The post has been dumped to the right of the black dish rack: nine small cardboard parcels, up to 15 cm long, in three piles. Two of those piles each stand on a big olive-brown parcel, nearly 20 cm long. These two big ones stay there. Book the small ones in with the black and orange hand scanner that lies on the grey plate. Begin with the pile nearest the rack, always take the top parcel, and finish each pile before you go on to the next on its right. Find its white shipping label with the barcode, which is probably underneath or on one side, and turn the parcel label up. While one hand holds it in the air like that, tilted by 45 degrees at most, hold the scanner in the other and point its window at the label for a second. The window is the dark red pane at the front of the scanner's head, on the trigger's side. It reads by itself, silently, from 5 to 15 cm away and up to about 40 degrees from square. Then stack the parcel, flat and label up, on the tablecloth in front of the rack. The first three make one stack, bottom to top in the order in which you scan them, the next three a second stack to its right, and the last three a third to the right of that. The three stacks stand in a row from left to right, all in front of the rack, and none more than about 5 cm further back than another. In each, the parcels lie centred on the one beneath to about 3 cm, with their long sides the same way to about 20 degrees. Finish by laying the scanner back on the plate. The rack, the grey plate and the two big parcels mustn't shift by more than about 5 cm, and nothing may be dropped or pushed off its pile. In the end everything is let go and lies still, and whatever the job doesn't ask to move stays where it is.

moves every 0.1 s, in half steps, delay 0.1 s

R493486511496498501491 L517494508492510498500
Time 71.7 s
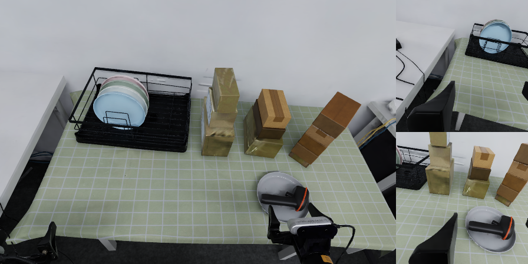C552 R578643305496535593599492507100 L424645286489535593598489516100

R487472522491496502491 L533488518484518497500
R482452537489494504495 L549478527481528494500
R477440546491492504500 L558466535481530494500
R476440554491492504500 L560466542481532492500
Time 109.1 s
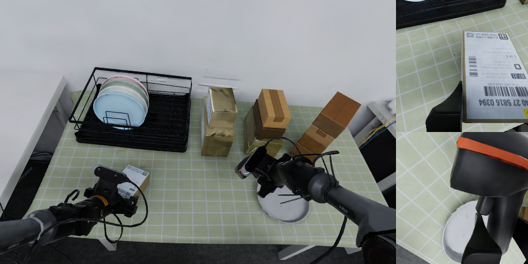C552 R576663336509592537563466570041 L463672320521579558595498469076

R552530479475536511490 L429492533519482498490
R552530477475536511490 L430494529519482498490
R552530477477534511490 L430498528519482498490
R552530477477534511490 L430500528519484498490
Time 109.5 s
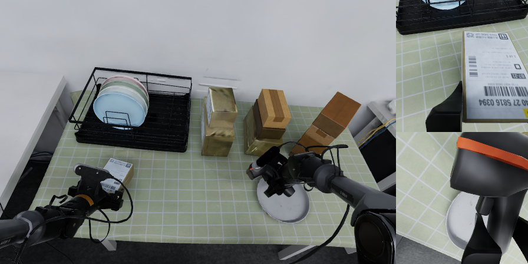C552 R585668333510597522579478558041 L452672324514573566598500479076

R550530476477532513490 L430500528517484496490
R548530476477532513490 L430498528517484496490
R547534474479532514490 L431500526517484496490
R547536474479530514490 L431502526517486496490
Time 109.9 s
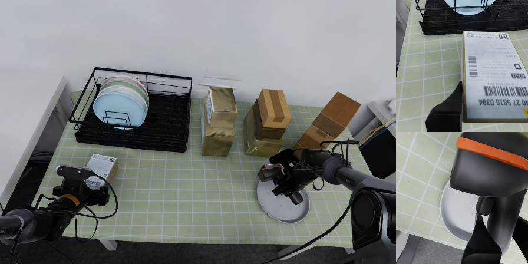C552 R596673329506600507591491541041 L439673328508567573599500489076

R542540477480528514490 L433506524517486496490
R535540481483524513490 L440508521517488496490
R521530486490516510490 L457506517513492495490
R508530490494508507490 L475512511511496496490
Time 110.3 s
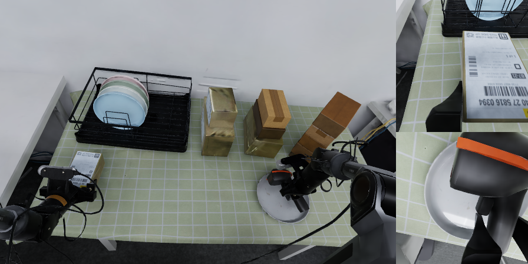C552 R601679327502600499596499530041 L430676331505563577600499495076

R501530494 L486520507507498497490
R497532495 L490522506507498497490
R497528497 L492518507506498499490
R497524495 L494512507
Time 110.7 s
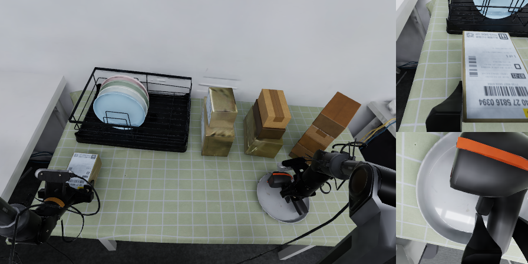C552 R602683327501600497596500528041 L429680331505562578600497496076

R495522493 L497510505
R496520491 L497510505
R496522491 L497510505
R495522493 L495510505
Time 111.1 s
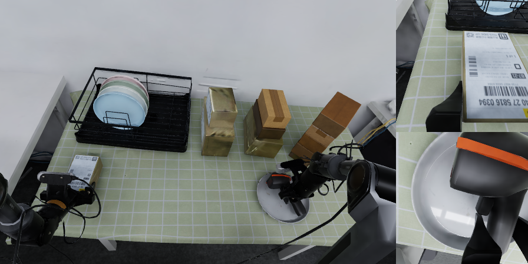C552 R602686327500600498596500528041 L429683331505561579600497496076

R497518493 L494504507
R497512493 L495502505
R496508491 L495500503
R496506491 L493500503
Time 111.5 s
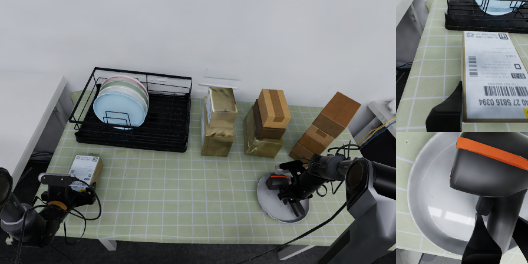C552 R602687327500600498596500528041 L429684331506560579600497495076

R496506491 L493500503
R497504493 L493500503
R498504491 L495500503
R498502491 L495500503
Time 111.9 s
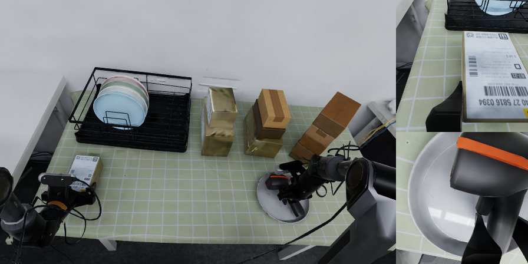C552 R602687327500600499596500529041 L429684332505560580600497495076

R500502492 L495498503
R499502494 L496500501
R499502494
R499502494
R499502494
R499502496
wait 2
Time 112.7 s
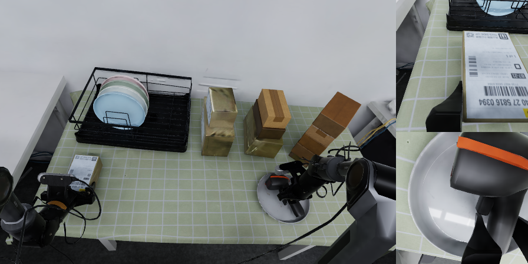C552 R602687327500600499596500529041 L428684332505560580600497496076

R498502498498500500530 L502500500500500500525
R498502498498500500530 L502500500500500500525
R500500498498500500525 L502500500500500500520
R501496506500500500506
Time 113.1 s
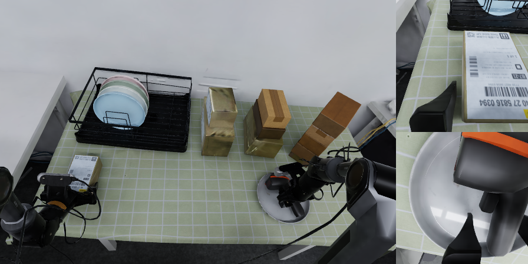C552 R601688325499600497596501528069 L428684332504560580600497497099

R502496509
R504496511
R504496511
R502496509
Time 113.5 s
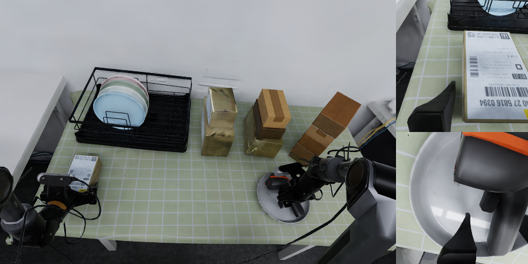C552 R601688326499600497596501528069 L428684332504560580600497497099

R501498504
R500480502 L500490490
R500460500 L499482477
R500440500 L499472461
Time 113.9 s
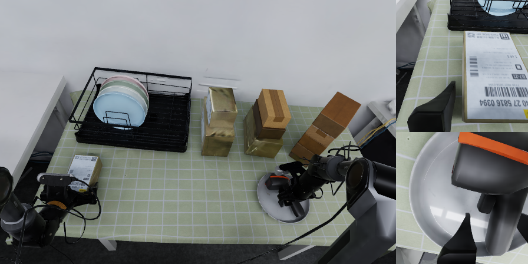C552 R601684326499600496596502528069 L428682331504559580600497497099

R500428502 L499466451
R490428510504500499500 L499462442
R482432518506500499500 L499460438
R469440528508502500531 L501460439
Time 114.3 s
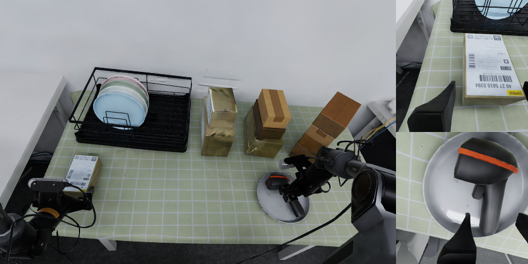C552 R601675327500600498596501528069 L427677323503559581600498498099

R460444534510502502531 L501464439
R454448539510504502518 L503464458
R452448541512504503500 L503462476
R450450540512506503500 L503476486
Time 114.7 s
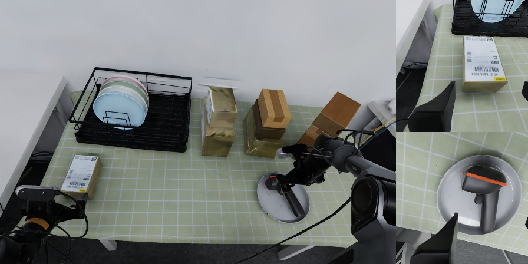C552 R595667333500600502596499527099 L427669317504559581600499497099

R450452540512506503500 L502490490
R448452542512506503500 L501498494
R448452542512504503500 L503498497
R448452542513504505500 L502498498
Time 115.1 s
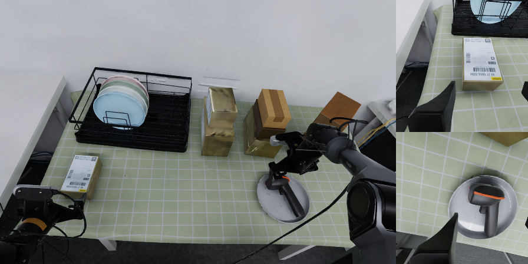C552 R587660341500600508597499524099 L427668316504560580600498497099

R448452540513504505500
R448452540513504505500
R448452542514504503500
R448450542514504503500
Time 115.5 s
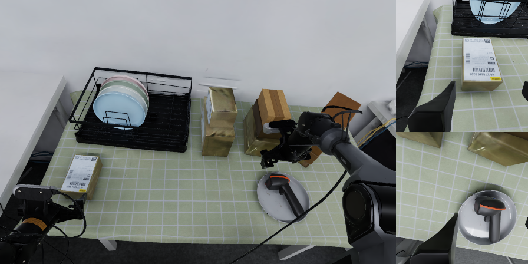C552 R581654346498599513597499522099 L427668316504560580600498497099

R448452540514504503500
R448454540512504503500
R448456540512504503500
R451458538512504503500
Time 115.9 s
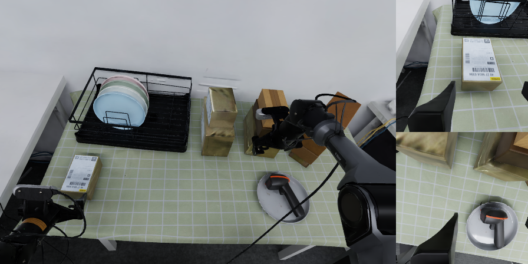C552 R571645354496598520598500519099 L427668316504560580600498496099

R453460537512504503500
R453460537512504501500
R452460539512504501500
R452460539512504501500
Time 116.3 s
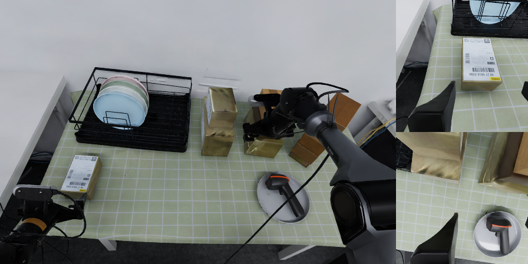C552 R564640359496597526599500517099 L427668316504560580600498496099

R452460539512504501500
R452460539514504501500
R451458538514502501500
R451458538514502501500
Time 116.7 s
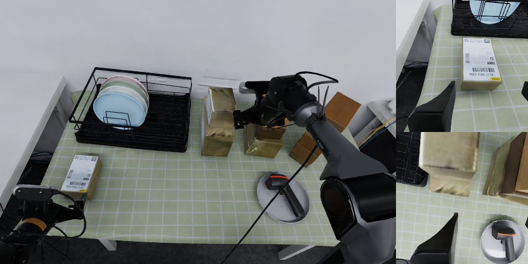C552 R557634366495594532599500514099 L427668316504560580600498496099

R451458538514504501500
R451460538514504501500
R451462538514504501500
R450464540516504502500
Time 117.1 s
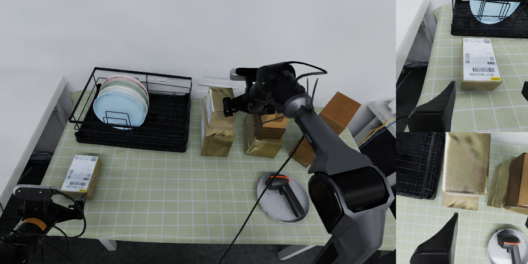C552 R547627373495592540599501511099 L427668316504560580600498496099

R452466541516504502500
R467476529510502500500
R472488526508502500500
R472498526506502499500
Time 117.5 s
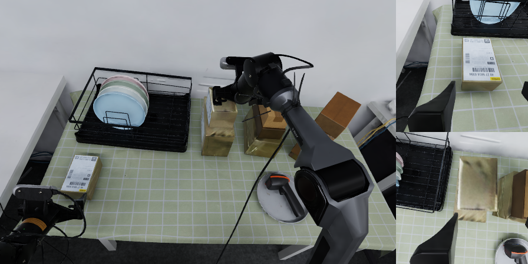C552 R541624378495589545600501510099 L427668316504560580600498496099

R475500527506502499500
R483506523
R490510516
R493510513
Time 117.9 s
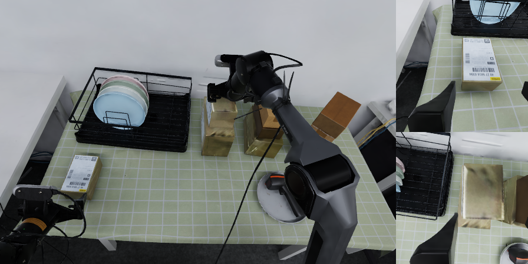C552 R539627381495589545600501509099 L427668316504560580600498496099

R495508515
R494508517
R494508517
R497508516
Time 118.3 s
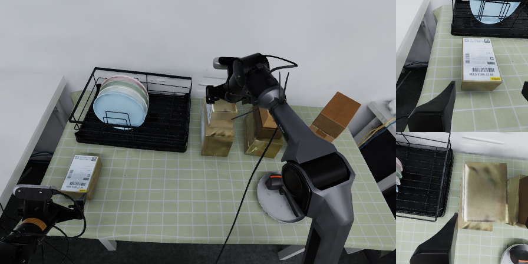C552 R539629382495590544600501509099 L427668316504560580600498496099

R497502512
R498498510
R498498508
R498498508
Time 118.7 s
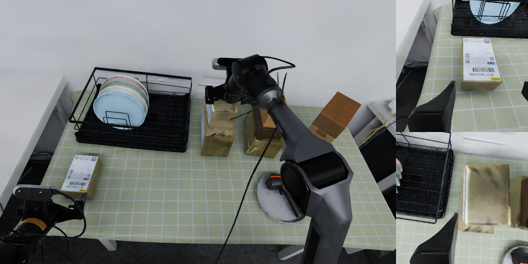C552 R539630383495589545600501509099 L427668316504560580600498496099

R498496508
R498496508
R499496506
hold
hold
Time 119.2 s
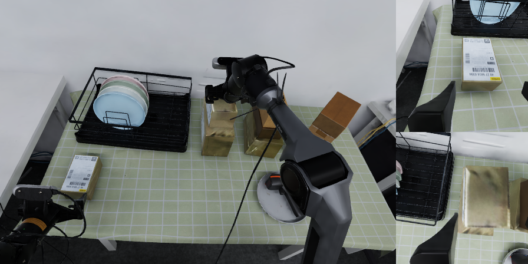C552 R539629384495588547600500509099 L427668316504560580600498496099

hold
hold
R499514506 L514496501503512505500
R499526514 L530490503508524512500
R500532516 L546484506513536517500
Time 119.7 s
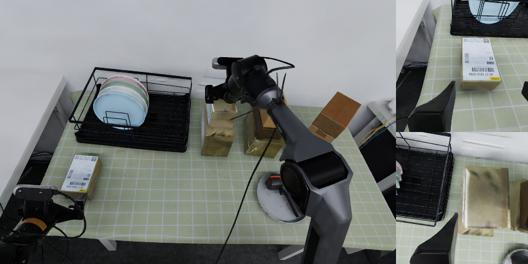C552 R538631385495588547600500509099 L429668316506560580600499493099

R502532517 L554480508516542520500
R505524513 L560480507520546523500
R506516512 L563482504520548523500
R506512510 L563484502520546523500
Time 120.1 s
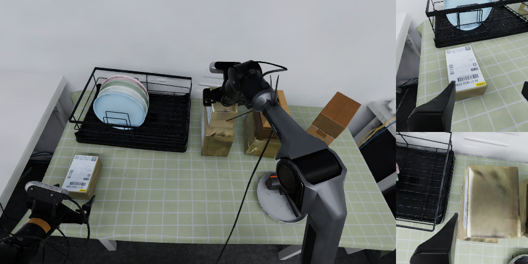C552 R538636387495588547599500510099 L438665317521553583594514468099

R506512510 L566484500520546523500
R507518514500504500500 L564486498520546521500
R507524516 L564486496520546521500
R507534524500506500500 L565486494522546521500
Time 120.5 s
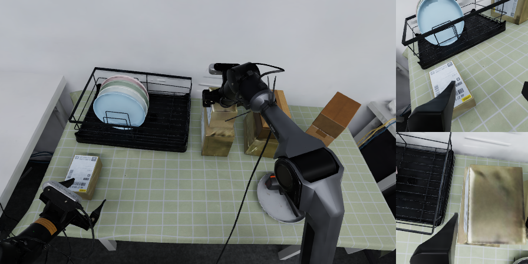C552 R537639388496589546600500509099 L447662316535548581581529448099

R506538528502506502500 L564486496522546521500
R506538530502506502500 L564484498524546520500
R506532528502506502500 L564484498524546520500
R506516520 L562484495525546518500
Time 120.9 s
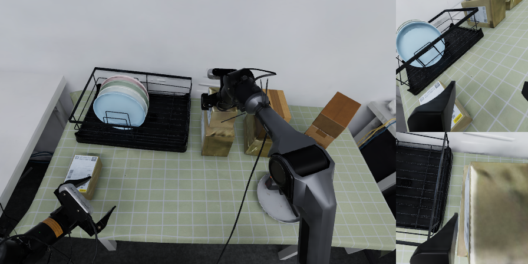C552 R538646391496589546600501507099 L455661315547544576564542436099

R505502513 L562486495527544518500
R504492509504502501460 L562488495527544518500
R505490507504502501460 L562488495527544518500
R505492507504502501460 L561488495527544516500
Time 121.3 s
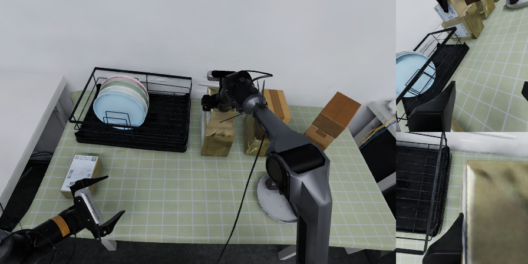C552 R538647392497589546600501506082 L464659314560540569543557430099

R505492505502502500460 L561490491527544516500
R505476505502502500460 L560490489527544516500
R503462503502500500460 L559490491527544516500
R500450490500494502490 L559492491528544514500
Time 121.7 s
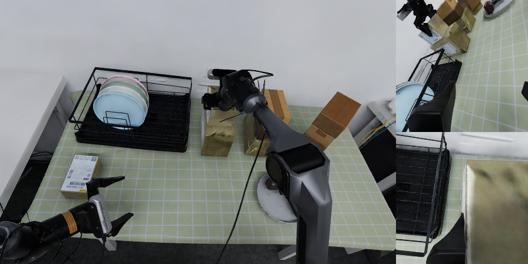C552 R538645393496588547600501505081 L473657312572537559520570431099

R495448476495488503490 L560496489528544514500
R486454454492478508490 L558498488528544514500
R475460439493468515490 L558496488529542515500
R471474428492464517490 L558498488529542515500
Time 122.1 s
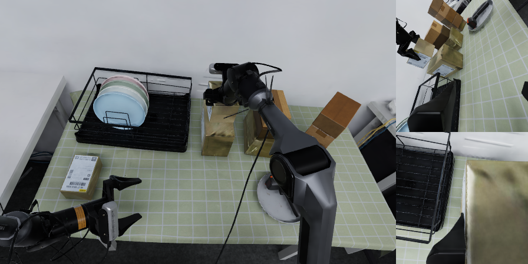C552 R537638387488589544598505517081 L483656310583535544496582443099

R469486426494462517490 L558500488529542515500
R469490428496462518490 L562506489527542516500
R467492429498462518490 L564508490527542516500
R469492429498464518490 L566514496524534513500
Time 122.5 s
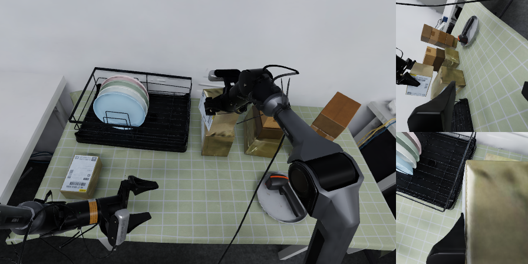C552 R533637377474589537593513534081 L491656309588536531479588457099

R469494428500464518490 L567518505520528511500
R469496428500466518490 L561520512511516507500
R471498428500466518490 L553520518505508503500
R473502428500468518490 L533516516
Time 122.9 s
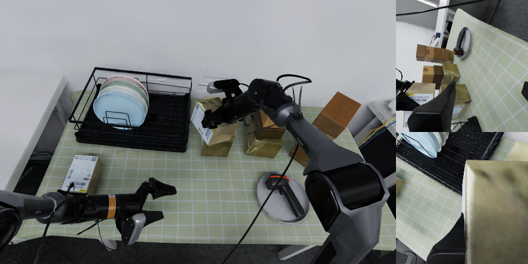C552 R529638365461587529584521550081 L501659309590538523470590468099

R475506429500468518490 L518510512
R476512431500468516490 L507506508
R480516432500470516490 L505502507
R486522433501472515490 L505502507
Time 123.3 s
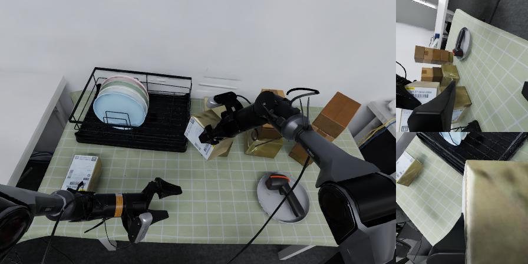C552 R527641354450584520572528564081 L503659310590538523470590468099

R488528436501472515490 L505502507
R491532439501474515490 L505502505
R493534439501474515490 L503502503
R495534441501476515490
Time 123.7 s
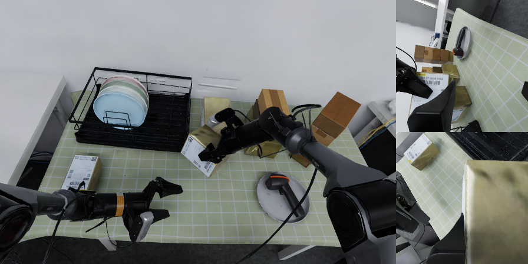C552 R526648343442581512560532573081 L503660311590538523470590468099

R495534441499476512490
R495534441499476512490
R495534441499476512490
R497536442501478515490
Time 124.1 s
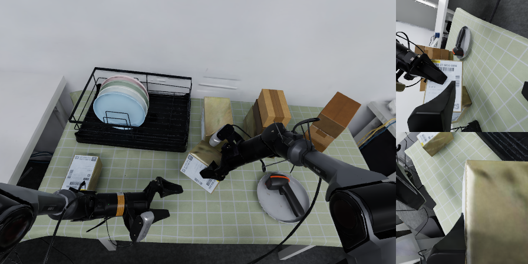C552 R527655333438578503547535581081 L503660311590538523470590468099

R497538440499478514490
R495524458499486512490
R494522462498486510490
R494522462496488509490
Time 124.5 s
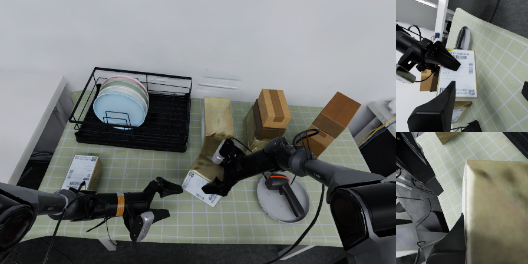C552 R527660327435576498538535585081 L503660311590538523470590468099

R495524460496488509490
R493518468496490509490
R492514472496492509490
R494510474496494509490
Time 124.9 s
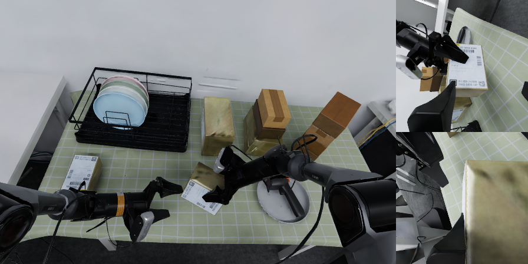C552 R528664323434575495533535587081 L503660311590538523470590468099

R494510474494494509490
R493510476494494507490
R493508476494494509490
R492508474496494509490
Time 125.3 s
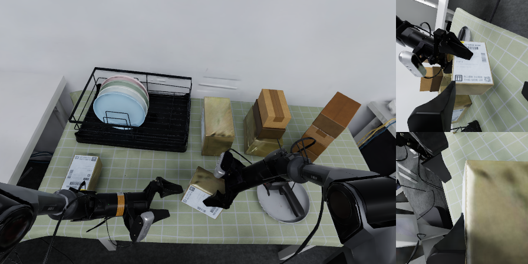C552 R528666321433574493530536588081 L503660311590538523470590468099

R492506474496494509490
R490502479494496507490
R491498486494498507490
R492498488494500507490
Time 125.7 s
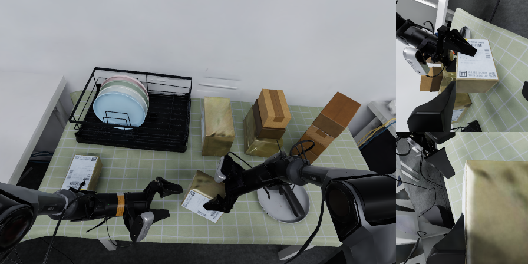C552 R528667319433574492528536589081 L503660311590538523470590468099

R492496488494500507490
R492496488494500507490
R490496488494500507490
R492496490494498507490
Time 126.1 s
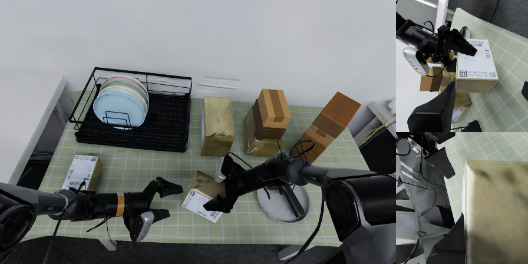C552 R528667319432573491528537588081 L503660311590538523470590468099

R493496492
R497498495
hold
hold
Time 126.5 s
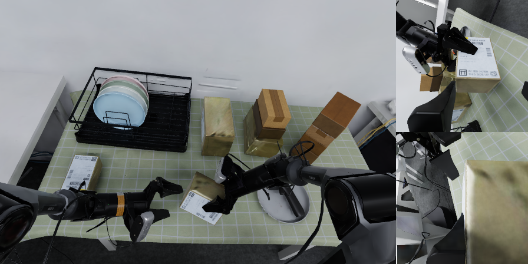C552 R527666318431571489527539588081 L503660311590538523470590468099

hold
L515498507
L531498515
L539498519
L535500518
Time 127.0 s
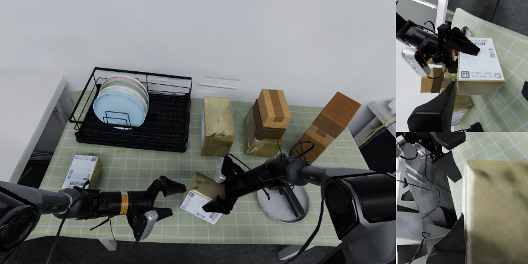C552 R527667318431571489527539588081 L507660313590538523470590470099

L526502512
L521506509
L523510507
L528512510
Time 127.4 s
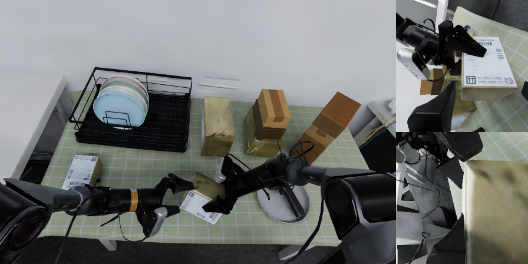C552 R527667318431571489527539588081 L512661314590538523470590469099

L534514512
L536514512500496500500
L532512511
L525508510
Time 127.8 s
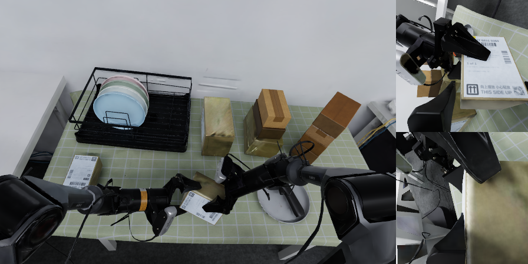C552 R527667318431571489527539588081 L517663316589538524470590468099

L521506509
L517506506
L517506506
L515506505
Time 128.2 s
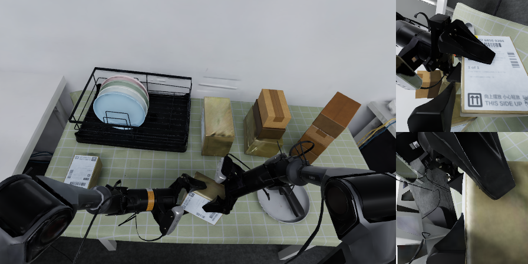C552 R527667318431571489527539588081 L521665317589538524470590468099

L517506506
L513504505
L507502504500498500460
L503498503500498500460
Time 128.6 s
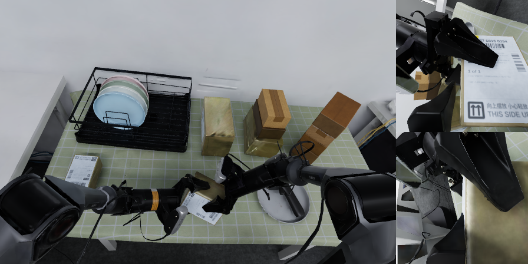C552 R527667318431571489527539588081 L523666317589538525470590468083

L502498502500498500460
L500500500500500500460
L500500500500500500460
L500500502500500500460
